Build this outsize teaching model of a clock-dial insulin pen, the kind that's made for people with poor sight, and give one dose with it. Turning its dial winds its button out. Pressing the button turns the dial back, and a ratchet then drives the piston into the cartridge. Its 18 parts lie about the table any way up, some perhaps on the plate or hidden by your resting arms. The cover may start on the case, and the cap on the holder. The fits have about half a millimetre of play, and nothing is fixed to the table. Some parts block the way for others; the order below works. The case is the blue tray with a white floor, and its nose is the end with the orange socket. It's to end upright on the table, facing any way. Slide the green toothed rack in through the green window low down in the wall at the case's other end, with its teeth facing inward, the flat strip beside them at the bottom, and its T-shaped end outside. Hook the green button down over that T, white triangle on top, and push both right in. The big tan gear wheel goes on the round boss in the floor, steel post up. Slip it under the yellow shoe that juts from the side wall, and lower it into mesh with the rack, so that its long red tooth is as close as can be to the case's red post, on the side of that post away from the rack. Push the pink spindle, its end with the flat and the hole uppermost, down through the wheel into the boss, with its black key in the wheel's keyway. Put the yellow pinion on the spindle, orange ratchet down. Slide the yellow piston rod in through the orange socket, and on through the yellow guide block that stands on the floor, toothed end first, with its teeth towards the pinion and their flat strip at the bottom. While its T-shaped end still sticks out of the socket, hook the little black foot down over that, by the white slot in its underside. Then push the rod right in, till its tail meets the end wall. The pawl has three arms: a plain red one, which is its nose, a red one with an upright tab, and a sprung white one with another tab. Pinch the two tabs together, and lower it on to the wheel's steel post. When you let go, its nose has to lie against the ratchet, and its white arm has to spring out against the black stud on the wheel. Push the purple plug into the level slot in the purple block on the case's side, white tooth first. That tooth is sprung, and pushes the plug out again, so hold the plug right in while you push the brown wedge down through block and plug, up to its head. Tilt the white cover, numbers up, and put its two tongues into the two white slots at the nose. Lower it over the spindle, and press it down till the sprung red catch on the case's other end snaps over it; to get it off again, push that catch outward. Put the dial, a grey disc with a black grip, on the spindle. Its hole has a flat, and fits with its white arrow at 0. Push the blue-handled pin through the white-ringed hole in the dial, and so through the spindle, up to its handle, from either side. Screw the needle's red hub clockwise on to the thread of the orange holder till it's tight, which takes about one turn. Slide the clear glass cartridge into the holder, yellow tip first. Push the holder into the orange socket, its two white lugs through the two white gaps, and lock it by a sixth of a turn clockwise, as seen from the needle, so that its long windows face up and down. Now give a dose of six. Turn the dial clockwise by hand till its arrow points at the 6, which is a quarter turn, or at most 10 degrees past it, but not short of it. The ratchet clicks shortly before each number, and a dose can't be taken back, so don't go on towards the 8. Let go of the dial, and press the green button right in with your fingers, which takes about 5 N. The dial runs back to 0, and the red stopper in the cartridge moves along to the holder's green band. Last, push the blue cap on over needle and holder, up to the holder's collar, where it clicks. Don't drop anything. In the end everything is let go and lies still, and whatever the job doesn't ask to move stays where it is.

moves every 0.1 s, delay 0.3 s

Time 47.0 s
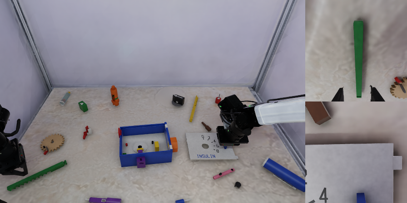C540 R571659376499594535600501500007 L393649340510599505447501585031

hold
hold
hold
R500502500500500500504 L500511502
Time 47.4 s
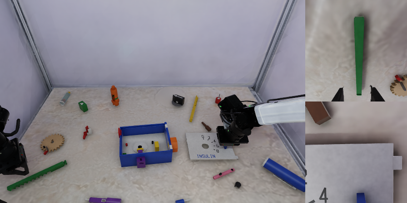C540 R571659376499594535600501500007 L393649341512599506446501584031

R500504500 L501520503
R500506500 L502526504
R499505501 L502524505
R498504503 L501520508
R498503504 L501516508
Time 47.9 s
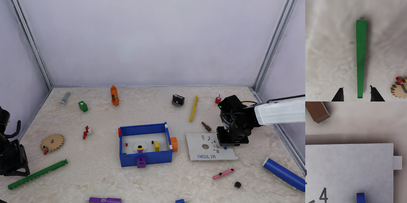C540 R571660375499594534600501500007 L394651340512599507446501584031

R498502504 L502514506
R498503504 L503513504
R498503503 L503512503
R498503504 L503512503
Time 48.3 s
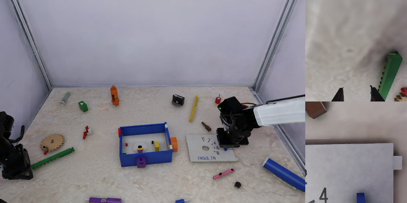C540 R571661375499594533600501500007 L394657341512599507446501584031

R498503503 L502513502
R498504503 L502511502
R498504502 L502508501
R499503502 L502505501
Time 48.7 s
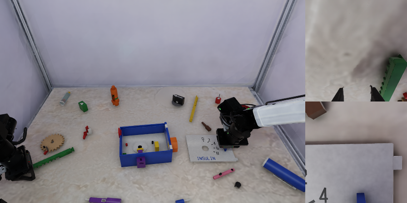C540 R571662375499594534600501500007 L394660342512599508446500584031

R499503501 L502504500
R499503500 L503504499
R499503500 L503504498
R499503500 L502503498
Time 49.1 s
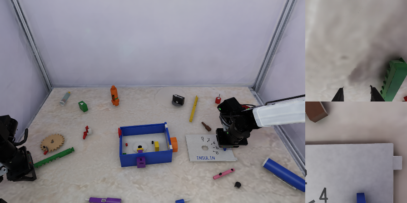C540 R571662376499594535600501500007 L394661343512599508446499584031

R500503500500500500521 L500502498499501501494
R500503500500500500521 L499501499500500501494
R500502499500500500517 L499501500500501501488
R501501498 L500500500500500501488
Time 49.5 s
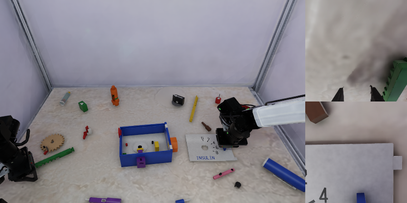C540 R571662376499594535600501500009 L395662343512599507446501584030

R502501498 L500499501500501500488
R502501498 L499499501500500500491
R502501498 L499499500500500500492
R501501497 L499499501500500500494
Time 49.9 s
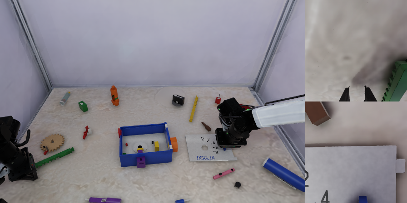C540 R570662376498593536600502500027 L395662342512599507447501585015

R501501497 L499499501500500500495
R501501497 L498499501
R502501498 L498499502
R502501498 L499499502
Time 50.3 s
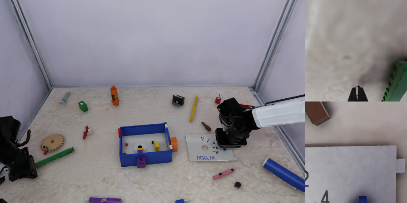C540 R570662376498593536600502500027 L395662342512599507447501585000

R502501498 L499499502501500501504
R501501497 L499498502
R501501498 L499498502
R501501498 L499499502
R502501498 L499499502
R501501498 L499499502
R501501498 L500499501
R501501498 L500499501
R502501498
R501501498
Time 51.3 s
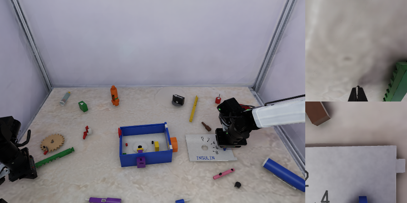C540 R570662376498593536600502500027 L395663342512599506447501585000

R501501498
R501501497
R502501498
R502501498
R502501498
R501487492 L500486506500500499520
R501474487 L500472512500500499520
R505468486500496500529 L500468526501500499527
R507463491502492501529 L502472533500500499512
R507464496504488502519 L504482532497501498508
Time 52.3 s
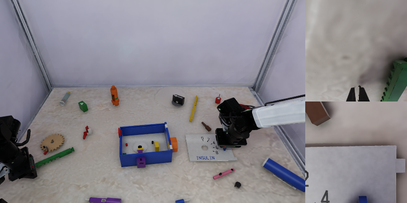C540 R571662376498594535600502500027 L394661344511599508447500585011

R506471498503482503525 L505495517494500497500
R505477498503478503525 L504501504494500497500
R493480499504474504516 L505503494495499497500
R482481500505471504500 L505503492495500498500
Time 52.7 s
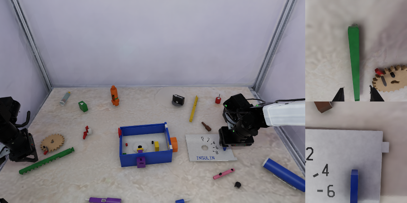C540 R573655372496594535600502506060 L393652356510599513448494585030

R473481501506470505500 L504503494496500498500
R471481502507470506500 L504503495496500498500
R469479503507470506500 L504503496497500498500
R466478504508469507500 L503502497
